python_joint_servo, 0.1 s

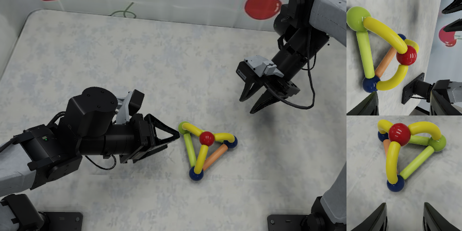R joints 9 114 89 -91 -37 -116, 261 -167 121, -45 54 -72, 85 49 -17, 36. L joints -47 66 29 2 26 -74, 170 18 127, 18 -83 -52, 12 -51 85, 49. Camera -20 -1 678, 41 1 -91, 1 -100 -1
right.servo_j([0.156, 1.987, 1.545, -1.595, -0.643, -2.029])
right.gripper.move(0.036)
left.servo_j([-0.827, 1.160, 0.506, 0.039, 0.448, -1.285])
left.gripper.move(0.049)

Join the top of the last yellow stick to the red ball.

right.servo_j([0.155, 1.985, 1.540, -1.663, -0.644, -2.032])
left.servo_j([-0.828, 1.157, 0.511, 0.038, 0.445, -1.288])
left.gripper.move(0.050)
